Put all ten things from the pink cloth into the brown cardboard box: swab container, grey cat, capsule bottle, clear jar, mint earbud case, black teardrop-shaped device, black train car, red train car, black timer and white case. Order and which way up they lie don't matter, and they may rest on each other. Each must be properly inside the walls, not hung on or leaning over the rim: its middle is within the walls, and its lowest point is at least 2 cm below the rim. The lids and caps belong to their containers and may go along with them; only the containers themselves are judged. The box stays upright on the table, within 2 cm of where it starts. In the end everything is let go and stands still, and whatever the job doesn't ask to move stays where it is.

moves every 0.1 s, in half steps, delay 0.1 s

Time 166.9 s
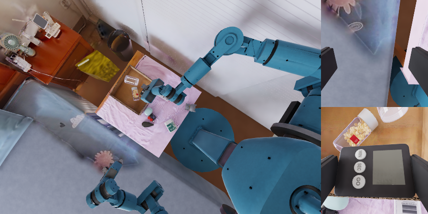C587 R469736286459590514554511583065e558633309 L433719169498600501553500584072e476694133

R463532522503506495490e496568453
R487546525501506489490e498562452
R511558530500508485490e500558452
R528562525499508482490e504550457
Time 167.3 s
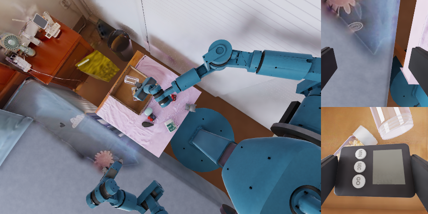C587 R465744292466592518558505581065e557646299 L433719169498600501553500584072e476694133

R537558520499504482490e503540461
R536546508498504486490e503528476
R524528503498502492490e502516485
R508512500e501506496
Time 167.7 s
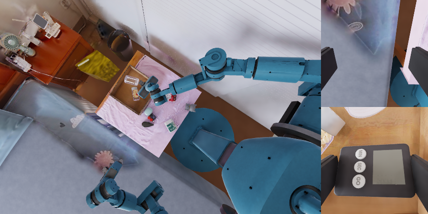C587 R471753295476595518561500579065e558653293 L433719169498600501553500584072e476694133

hold
hold
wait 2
R501506502
R501514502501502498490
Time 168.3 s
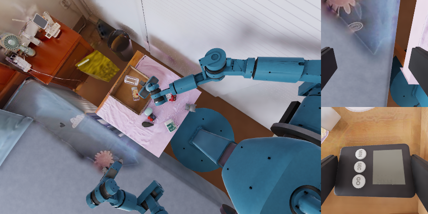C587 R472755295477596518561500579065e558654291 L433719169498600501553500584072e476694133

R500516500e495508464
R499516498
R501510496498500501514
R502502499500500500507e502502506
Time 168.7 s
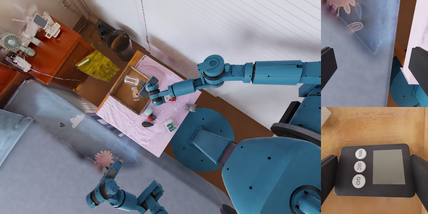C587 R472758295478596519561499579067e557655287 L433719169498600501553500584072e476694133

hold
hold
hold
hold
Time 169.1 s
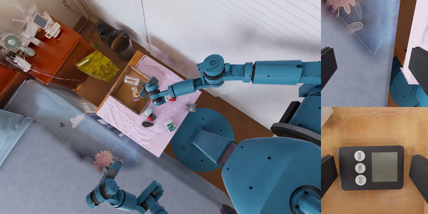C587 R472758295478596518561499579072e558654290 L433719169498600501553500584072e476694133

R507474494
R512446490
R519426492
R526416490
R533424490498498499500
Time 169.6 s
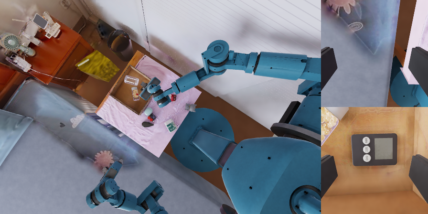C587 R477744291478596518561499579072e560650302 L433719169498600501553500584072e476694133

R538434489497498497500
R522466491e511492530
R502492501e507508508
hold
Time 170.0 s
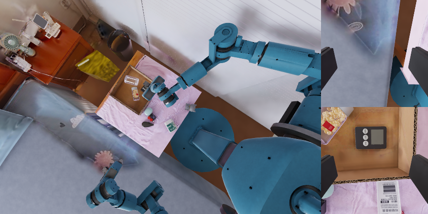C587 R482735290479596517561499580072e561645311 L433719169498600501553500584072e476694133

hold
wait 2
R500500492498498501500e501496502
R504504472497494503500e497482505
R511508455497492505500e493466506
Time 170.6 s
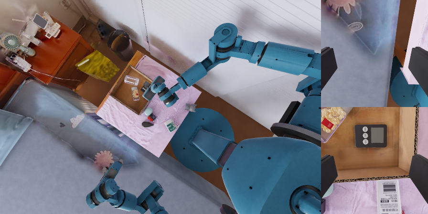C587 R482736287479597515559501581072e561643311 L433719169498600501553500584072e476694133

R527516450497490503500e489450505
R546524451493490498500e489440503
R565530474496494493500e489434503
R580536497499498490500e490436501
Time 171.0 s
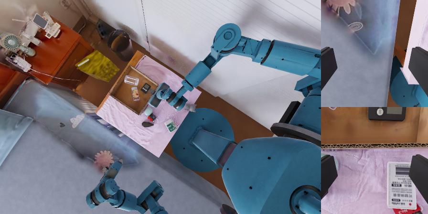C587 R492742277479597509554504584072e559633312 L433719169498600501553500584072e476694133

R580532516501502489500e492440500
R568524524502506491500e496452499
R542512521502504493500e498470499
R516502510e500488500
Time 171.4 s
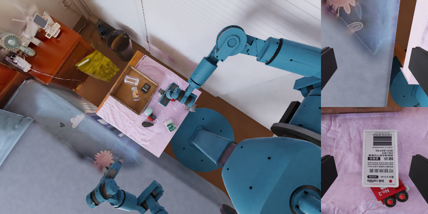C587 R507747280486599510557500582072e558624312 L433719169498600501553500584072e476694133

hold
hold
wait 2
R500512500
R499524498499500502500
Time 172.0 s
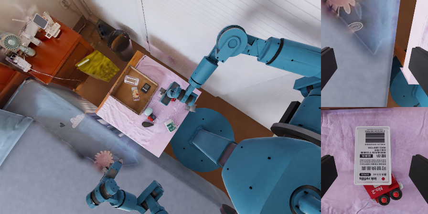C587 R507747281486599510557500582072e558624312 L433719169498600501553500584072e476694133

R499526498
R500526500e509542510
R498528501e509546510
R500530500
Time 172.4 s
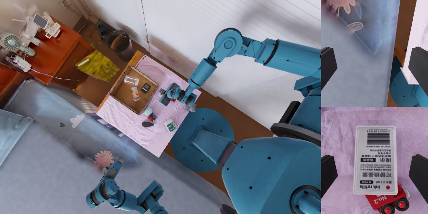C587 R506753280485598509557501582072e559630313 L433719169498600501553500584072e476694133

R499526502
R497526503
R496524501e509538503
R498522501e510540505
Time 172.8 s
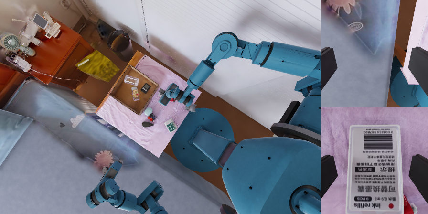C587 R505758281485598509557501582072e559635313 L433719169498600501553500584072e476694133

R500512500498502499466
R502504501500502500466
R500500500500500500479
R500500500500500500489
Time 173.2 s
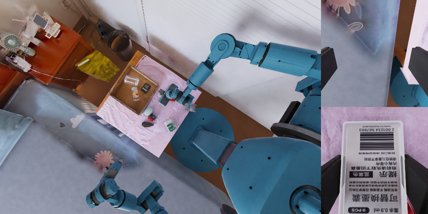C587 R505760281485599509557501582050e561639313 L433719169498600501553500584072e476694133

R500500500500500500489
R502500499500500500489
R505472496
R508442493
R499420498
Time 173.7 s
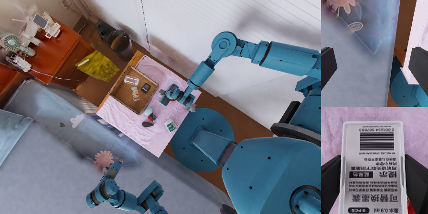C587 R507755280486599509557501582050e561635315 L433719169498600501553500584072e476694133

R494408502
R475418514503500503490e505454515
R457434523506500505490e504474507
R474466512
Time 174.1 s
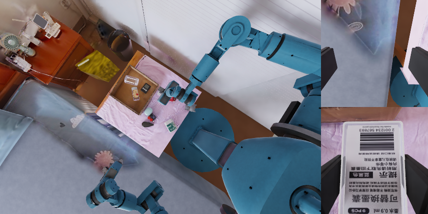C587 R503738282485598511557500582050e561624317 L433719169498600501553500584072e476694133

R492490502
hold
hold
R489502499e500506500
R464504498499498504490e498520492
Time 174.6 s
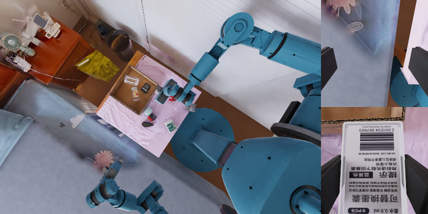C587 R500736283484598512557500582050e560625316 L433719169498600501553500584072e476694133

R434506495499496511490e493534483
R415508501500498513490e492548473
R409516509501498510490e491560463
R418526520502500508490e491564457
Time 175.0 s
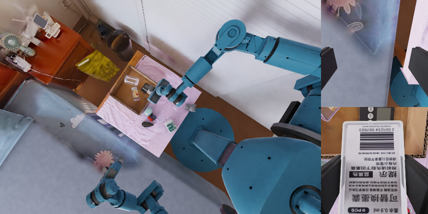C587 R482738284475596511555504584050e559634311 L433719169498600501553500584072e476694133

R435536528504502505490e495566456
R459544537504504501490e497562455
R480550539506504498490e500558458
R501550537505504494490e502548464
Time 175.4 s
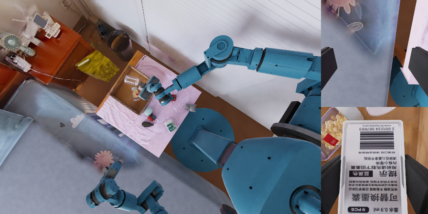C587 R472747293474595516556501583050e558646302 L433719169498600501553500584072e476694133

R511544528502504493490e501536468
R509528516e501520481
R505512503e500508492
R501502502
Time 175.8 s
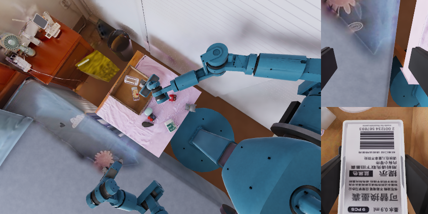C587 R474753297477596517557499582050e559652298 L433719169498600501553500584072e476694133

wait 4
R499508498502500499490
R499514498
R501516498
R502518499
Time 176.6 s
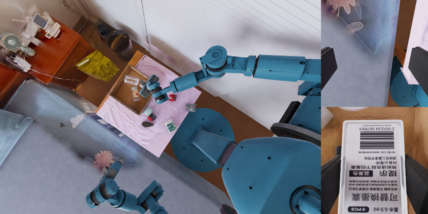C587 R474755297477596518558498582050e558653296 L433719169498600501553500584072e476694133

R500510500502500499514
R500502500502500499511e498506488
hold
hold
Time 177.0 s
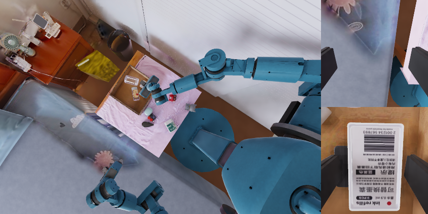C587 R473756296477596519557498582062e558654294 L433719169498600501553500584072e476694133

hold
hold
R493466496
R485434492500502500500
R501428489495516504508
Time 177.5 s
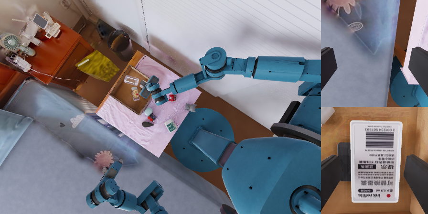C587 R473750296478596519557497582062e559652297 L433719169498600501553500584072e476694133

R522432483491530505508
R534442488491532505500
R538452487490534507500e522492560
R539452482490534507500e522498552
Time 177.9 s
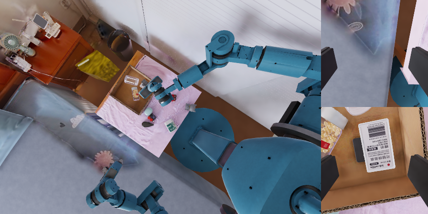C587 R479737291479596517576506564069e560646308 L433719169498600501553500584072e476694133

R539454484489536505500
R537458483491532505500
R532464488493528504500
R517480493497514503500
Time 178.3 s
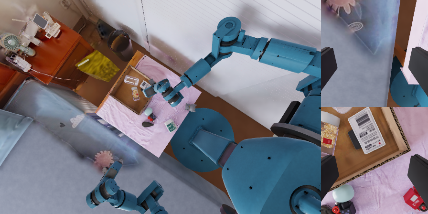C587 R488729288480597516590512542069e564645316 L433719169498600501553500584072e476694133

R502494499
R500500500
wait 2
Re501500502
R499500498498502501500e500500500
R501500496499504502500e500500500
R500500494499506502500e500498500
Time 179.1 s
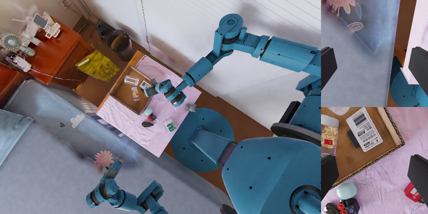C587 R488728287479596516591513540069e565644317 L433719169498600501553500584072e476694133

R500500492499508502500e498498499
R501500489497512505500e498496499
R502502487497512505500e500496500
R502502487497512505500e498498499
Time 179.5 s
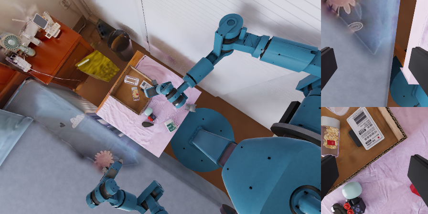C587 R489728286477596516593516532069e564644317 L433719169498600501553500584072e476694133

R503502482496516507500e498496499
R505502482496518507500e498494499
R505502482495516506500e498496499
R506502479494518508500e498496499
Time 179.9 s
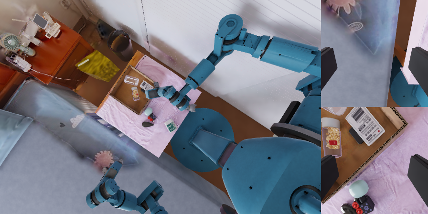C587 R489728282475595516596522519069e564643317 L433719169498600501553500584072e476694133

R508504479494520508500e498494499
R510506478493520506500e497494497
R511504476492522509500e497492497
R513506473492524509500e497492497
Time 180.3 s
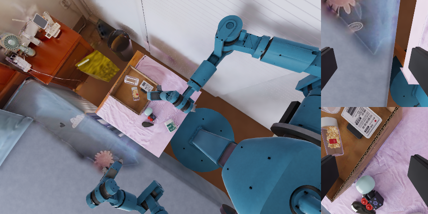C587 R492729277471594516596529501069e564641317 L433719169498600501553500584072e476694133

R515508475492524507500e497494497
R517508474490524507500e498492499
R519508473490524507500e498490499
R522508475490524507500e498492499
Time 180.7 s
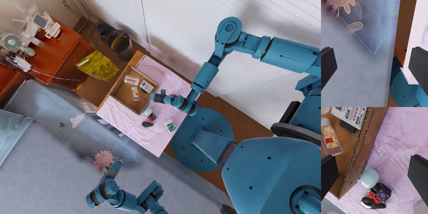C587 R495731272469594515593533483069e563640317 L433719169498600501553500584072e476694133

R524510474488526508500e498492499
R526512475487526506500e498490499
R528512475487526506500e497490497
R530512476487528506500e497492497
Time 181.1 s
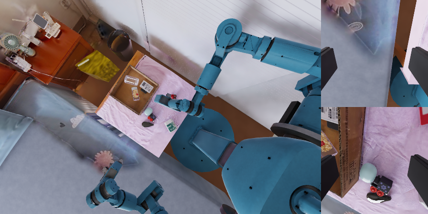C587 R501733266467593512584535458069e562638316 L433719169498600501553500584072e476694133

R533512478487528504500e497492497
R535512477487528504500e495490497
R536514481486528502500e495490497
R540514482486526502500e497490497
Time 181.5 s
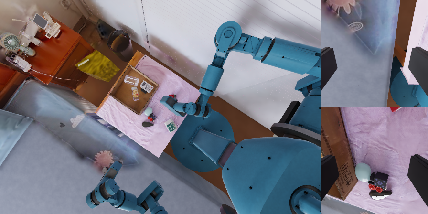C587 R507736261466594510572533439069e562636316 L433719169498600501553500584072e476694133

R541514484488528502500e497490497
R541514484487528500500e496490495
R542514485485528500500e497490497
R545514489487528500500e498490499
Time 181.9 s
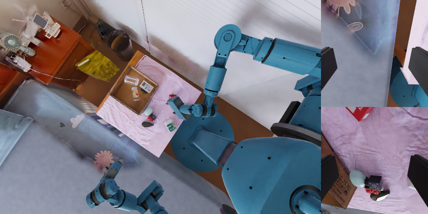C587 R517739257468594507554525420069e561634315 L433719169498600501553500584072e476694133

R546514493489528497500e497490497
R546514493487528498500e497490497
R544512495489528499500e497490497
R545512497491526497500e497490497
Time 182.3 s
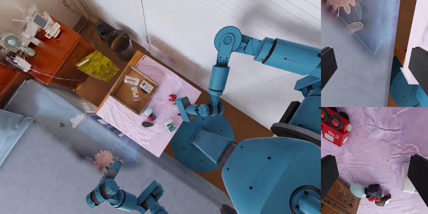C587 R527742256471595506535516408069e560631315 L433719169498600501553500584072e476694133

R545512497489526497500e498490499
R544510499491526497500e498492499
R544510499492524494500e497492497
R542510500493524496500e497492497
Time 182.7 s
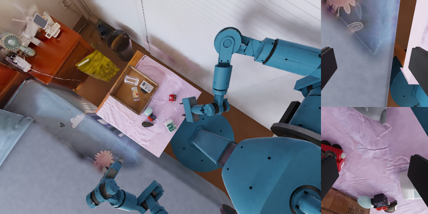C587 R537744255475597504516508402069e559630314 L433719169498600501553500584072e476694133

R540508502493524496500e497492497
R539506503493522496500e498492499
R537506506494520495500e498492499
R535506504496520495500e497494497
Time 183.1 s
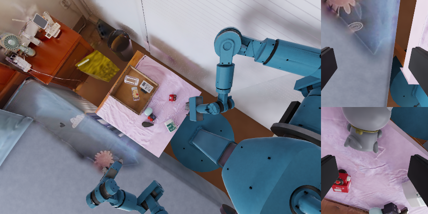C587 R546746256478598503499503400069e559628314 L433719169498600501553500584072e476694133

R532504503497518497500e497496497
R530504503495516497500e498494499
R525504505497514497500e500494500
R521502506499512496500e499496498
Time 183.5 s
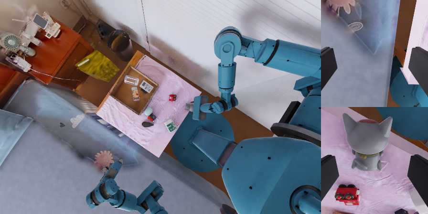C587 R551747257481598503487501401069e559627314 L433719169498600501553500584072e476694133

R518502503497510497500e500496500
R515502502498508499500e500496500
R511502501500506500500e499498498
R506500500e500500500
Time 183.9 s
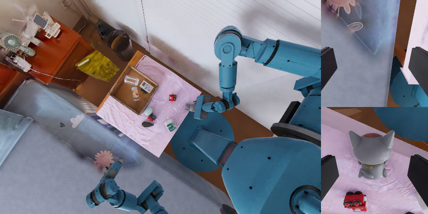C587 R555747258483598503480500402069e558626313 L433719169498600501553500584072e476694133

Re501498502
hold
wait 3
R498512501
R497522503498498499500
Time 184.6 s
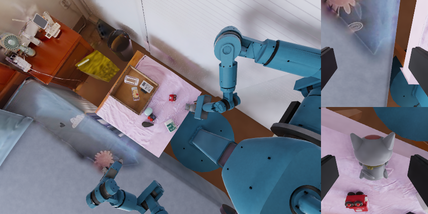C587 R555748258483598504479500402069e559628314 L433719169498600501553500584072e476694133

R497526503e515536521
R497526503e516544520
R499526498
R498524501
